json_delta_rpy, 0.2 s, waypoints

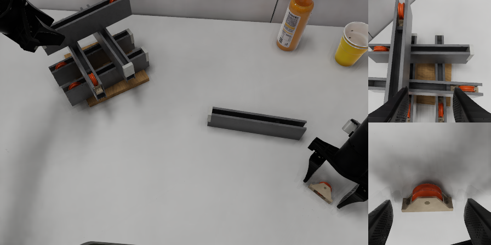R 258 -276 25, -31 23 -92, -62 -78 2, 67. L 442 258 209, 40 -48 -78, -76 -64 1, 42. Camera 25 -23 687, 47 5 -88, 10 -100 0

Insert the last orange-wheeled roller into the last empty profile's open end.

{"right": {"position": {"x": 0.0, "y": 1.0, "z": -8.3}, "rotation": {"roll": -0.2, "pitch": -0.4, "yaw": 0.1}, "grip": 0.69}}
